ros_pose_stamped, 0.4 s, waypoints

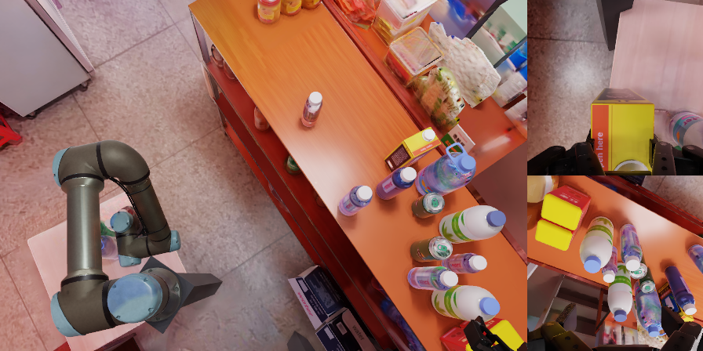R 374 -363 1234, 51 -1 -86, -2 100 -3, 88. L 96 592 307, 0 0 -100, -94 34 0, 49. Camera 220 71 2058, 20 13 -97, 55 -84 0
right_pose: {position: {x: 0.3745, y: -0.3632, z: 1.2336}, orientation: {x: -0.012, y: 0.965, z: -0.010, w: 0.262}}
right_gripper: {position: 0.0876}
left_pose: {position: {x: 0.0965, y: 0.5916, z: 0.3073}, orientation: {x: 0.575, y: -0.818, z: 0.001, w: 0.002}}
left_gripper: {position: 0.0494}

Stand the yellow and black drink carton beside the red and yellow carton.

left_pose: {position: {x: 0.1566, y: 0.6154, z: 0.4617}, orientation: {x: 0.493, y: -0.870, z: 0.003, w: 0.000}}
left_gripper: {position: 0.0094}
